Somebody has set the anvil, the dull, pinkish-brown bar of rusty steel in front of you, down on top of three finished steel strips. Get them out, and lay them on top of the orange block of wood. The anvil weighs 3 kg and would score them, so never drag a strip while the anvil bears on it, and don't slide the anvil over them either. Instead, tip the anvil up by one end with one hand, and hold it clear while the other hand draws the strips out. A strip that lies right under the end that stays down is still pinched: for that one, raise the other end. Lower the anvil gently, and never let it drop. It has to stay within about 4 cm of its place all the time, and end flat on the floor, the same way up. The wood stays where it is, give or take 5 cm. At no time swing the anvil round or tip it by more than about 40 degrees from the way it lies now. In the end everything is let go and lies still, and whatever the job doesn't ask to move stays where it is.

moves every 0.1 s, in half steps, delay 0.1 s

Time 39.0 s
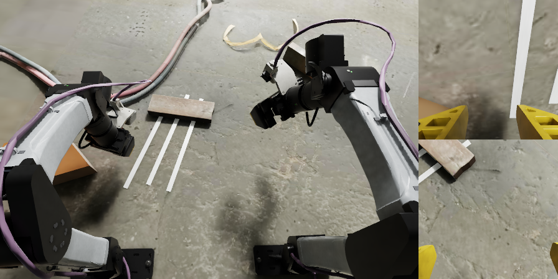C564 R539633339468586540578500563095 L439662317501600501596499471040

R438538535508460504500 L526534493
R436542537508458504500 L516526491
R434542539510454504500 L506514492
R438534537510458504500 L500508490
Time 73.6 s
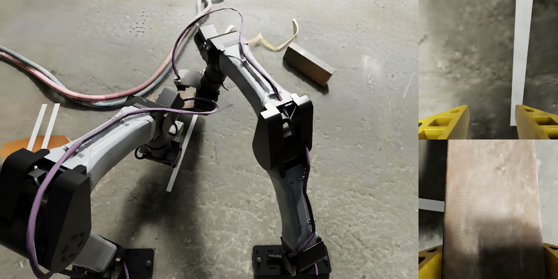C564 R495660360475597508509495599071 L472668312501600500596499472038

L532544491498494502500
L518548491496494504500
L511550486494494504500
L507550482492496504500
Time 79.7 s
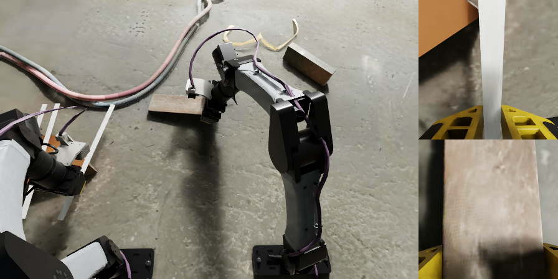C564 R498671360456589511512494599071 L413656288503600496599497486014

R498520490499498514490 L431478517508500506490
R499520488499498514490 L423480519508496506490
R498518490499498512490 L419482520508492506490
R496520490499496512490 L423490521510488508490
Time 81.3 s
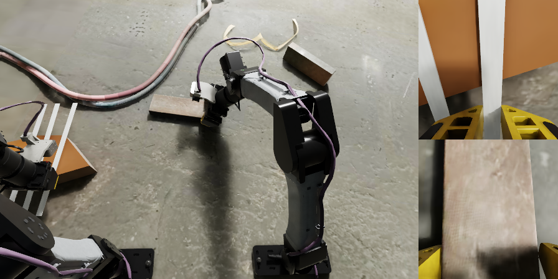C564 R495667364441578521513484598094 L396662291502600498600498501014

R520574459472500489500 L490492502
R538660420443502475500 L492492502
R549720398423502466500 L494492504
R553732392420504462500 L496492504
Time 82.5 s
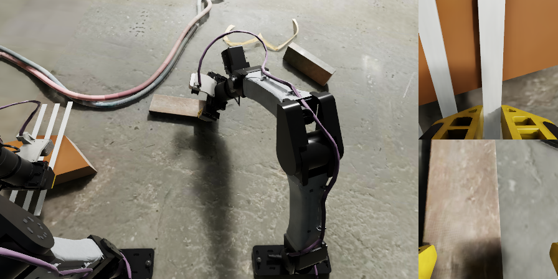C564 R495668366441577523514481597094 L394662291501600499600499503014

R530484421467498486500
R534460409470498489500
R534448411474498491500
R538442406478498495500
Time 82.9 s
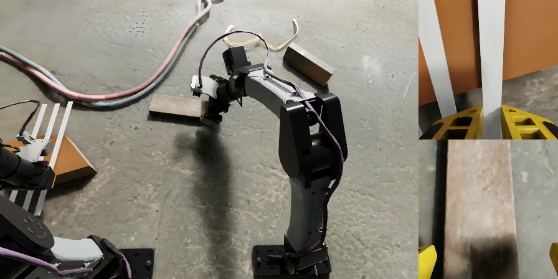C564 R498664360444580519513486598094 L395662291501600499600499503014

R541452398480498495500
R545466386476498495500
R545468384476498495500
R539466392478498497500
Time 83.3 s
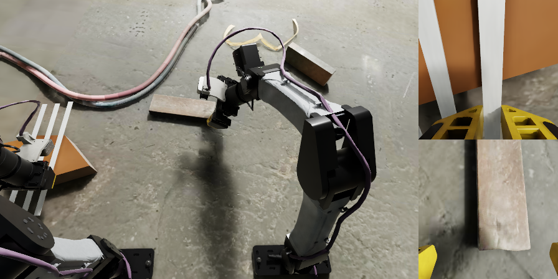C564 R504656351444581519513486598094 L395662291501600499600499503014

R535470399478498497500
R530476409478496497500
R524486417478496497500
R522492421476496497500
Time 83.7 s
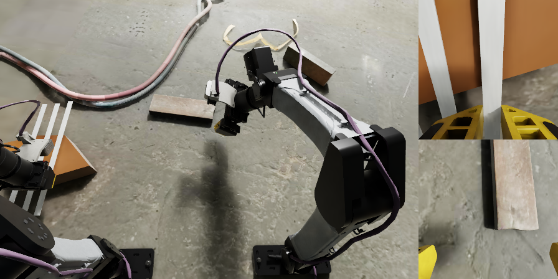C564 R509650343445581521514484598094 L395661291501600499600499503014

R517496425476496497500
R515496431476498499500
R515496433478498499500
R515498435478498499500
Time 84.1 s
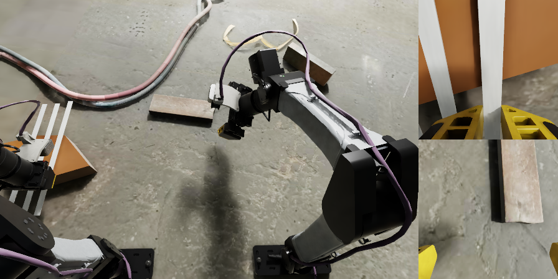C564 R511648340445581520514485598094 L395661291501600499600499503014

R513496435478496499500
R511496436478496499500
R509500440476496499500
R507504444476496499500
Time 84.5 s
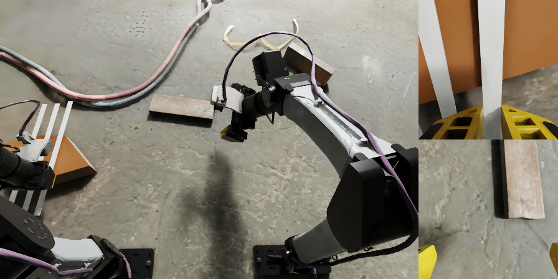C564 R512647337445581521514484598094 L395661291501600499600499503014

R504506446476498499500
R504506448476498499500
R504506450476498499500
R504506450478498499500
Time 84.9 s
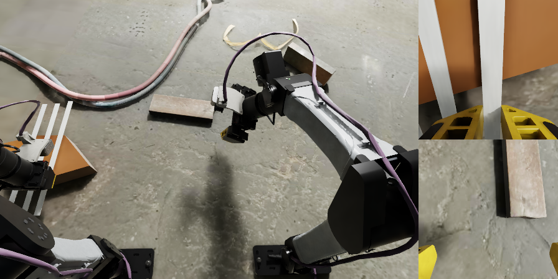C564 R512647337445581520513485598094 L395661291501600499600499503014

R502504454478498501500
R502504460482498501500
R501506468484498499500
R503506476488498499500
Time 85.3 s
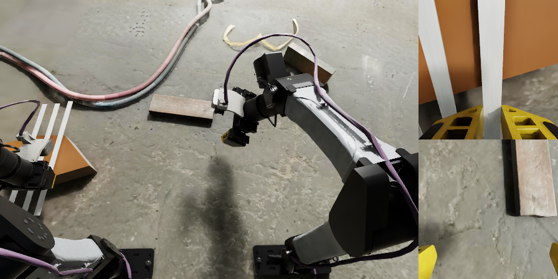C564 R512647333445582515513491599094 L395661291501600499600499503014

R503506484492500498500
R502504492
R500502498
hold
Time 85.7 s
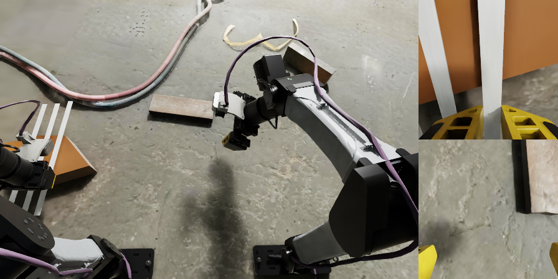C564 R513647331445583511512495599094 L395661291501600499600499503014

hold
R502500504
R502500504
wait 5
L500500500500500500516
L500500500500500500516
L500500500500500500513
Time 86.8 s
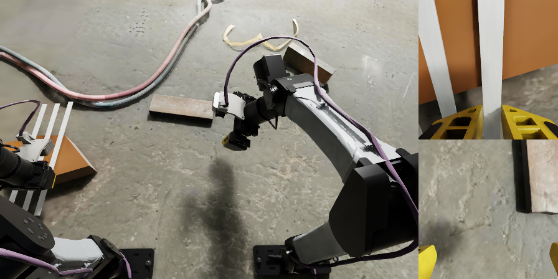C564 R513647331445583512513494599094 L395661291501600499600499503028

hold
hold
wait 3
L500478498
L500456498
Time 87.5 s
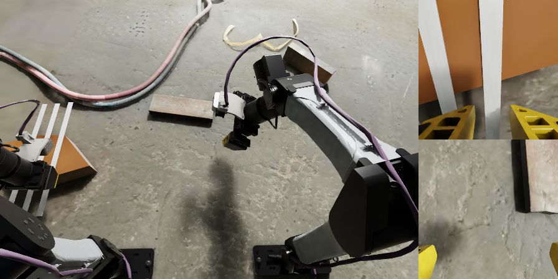C564 R513647331446583512513494599094 L395661291501600500600499503029

L510418490500500500520
L523392481498502500520
L539388470496500498529
L550398460492500494519
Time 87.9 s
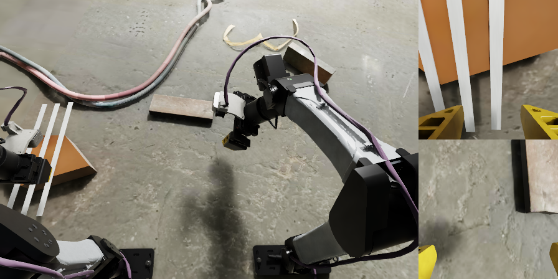C564 R513647331446583512513494599094 L394645292496600504600504503056

L546442462488500489510
L535478472488500489500
L523504481488500489500
L515508489492500492500
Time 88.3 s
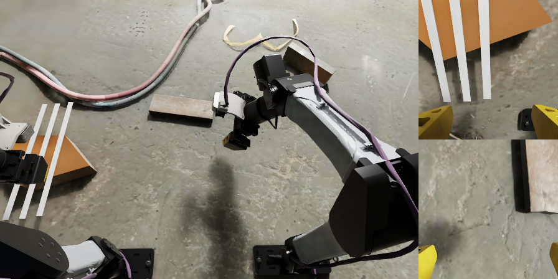C564 R513647331446583512513494599094 L398637289498600502600502503066

L508508492494498494500
L506508494494498496500
L504508496
L504508498
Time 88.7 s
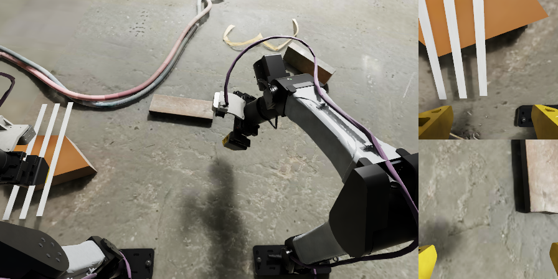C564 R513647331446583512513494599094 L399637288499600501600501503066

L502508498
L500506498
L500506498
L500504498
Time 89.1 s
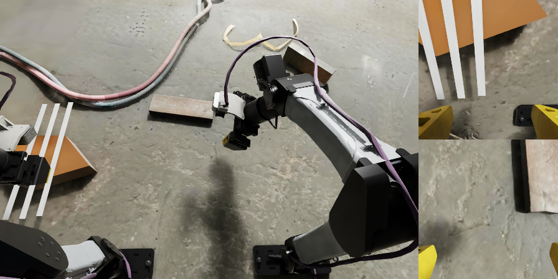C564 R513647331446583512513494599094 L399637288500600500600500504066

hold
hold
hold
hold
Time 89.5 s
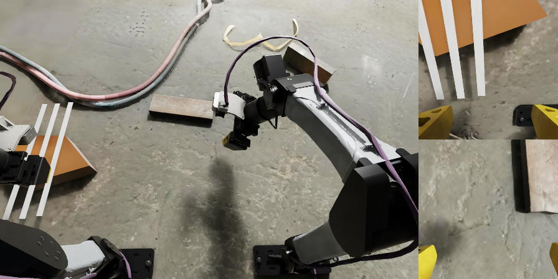C564 R513647331446583512513494599094 L399637288501600500600499504066

hold
hold
hold
hold
